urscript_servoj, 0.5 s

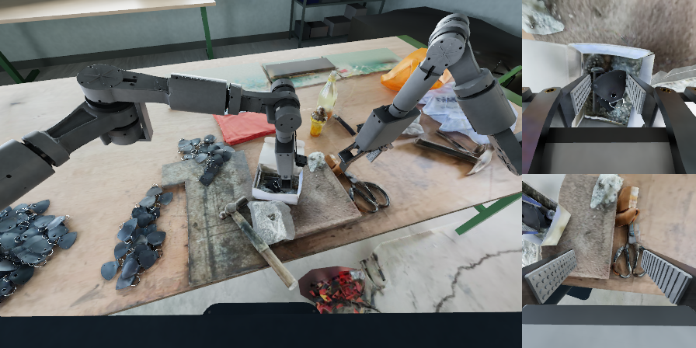R joints -45 64 78 -114 61 122 37, 482 -265 154, 16 7 -98, 38 -93 0, 81. L joints -9 102 -5 -59 -91 71 8, 487 -81 76, 13 -12 -98, -99 9 -14, 50. Torso joints 51. Base. Head 0 50. Camera 61 0 621, 64 0 -77, -1 -100 0
servoj([-0.7856, 1.1128, 1.3644, -1.9908, 1.0728, 2.1301, 0.6477]) # right
rq_move(0) # right
servoj([-0.1621, 1.7829, -0.0953, -1.0275, -1.5802, 1.2462, 0.1483]) # left
rq_move(98) # left
set_torso([0.051])
set_base([0.000, 0.000, 0.0000])
set_head([0.0002, 0.8739])

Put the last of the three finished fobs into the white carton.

servoj([-0.1711, 1.7843, -0.0496, -1.0282, -1.6105, 1.2098, 0.1484]) # left
rq_move(111) # left
set_base([0.000, 0.000, -0.0004])
set_head([-0.0001, 0.8722])
